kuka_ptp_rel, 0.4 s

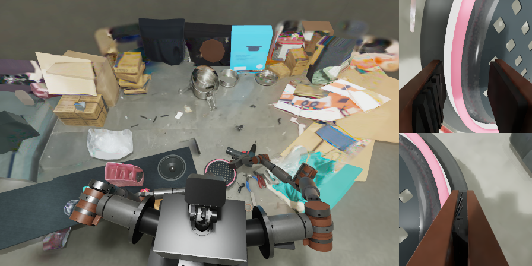R joints -52 66 32 -51 69 35 -19, 561 -197 106, 33 43 -84, 68 -73 -11, 0. L joints -97 -103 152 -66 22 52 -132, 392 -39 106, 43 -38 -82, 61 -55 57, 28. Camera -193 10 1540, 57 4 -82, 9 -100 2

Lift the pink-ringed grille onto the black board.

R: PTP_REL {A1 1.76, A2 -1.22, A3 -0.57, A4 -2.81, A5 -0.82, A6 2.72, A7 3.11}
L: PTP_REL {A1 0.63, A2 -0.42, A3 -1.21, A4 -4.36, A5 -0.81, A6 3.65, A7 3.44}
L: GRIP(26.8)
